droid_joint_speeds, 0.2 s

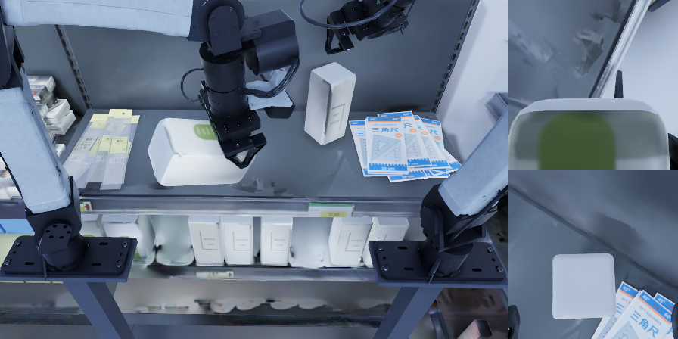R joints 18 80 78 -52 -6 -13, 341 -182 245, 52 28 -81, 53 -85 5, 98. L joints -68 92 79 -70 -10 -1, 142 34 158, 20 -4 -98, -90 -39 -17, 89. Camera -353 -9 581, 71 1 -70, 2 -100 0

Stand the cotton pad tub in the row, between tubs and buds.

[0.06, 0.08, -0.02, 0.05, 0.07, 0.04, 0.00, -0.70, 0.40, -0.15, 0.11, -0.01, -0.15, 0.30]
